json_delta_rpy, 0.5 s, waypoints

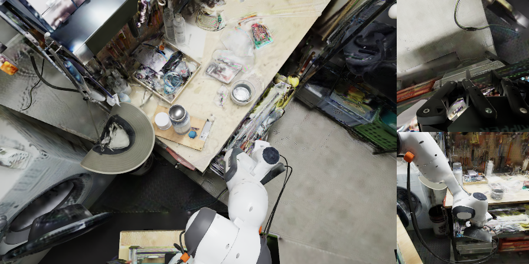R 473 -343 -168, 0 1 -100, -52 85 1, 40. Camera 369 -73 1013, 23 0 -97, -1 -100 0

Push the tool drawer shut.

{"arm": {"position": {"x": 40.3, "y": 55.8, "z": -2.0}, "rotation": {"roll": -0.2, "pitch": 0.5, "yaw": -1.5}}}
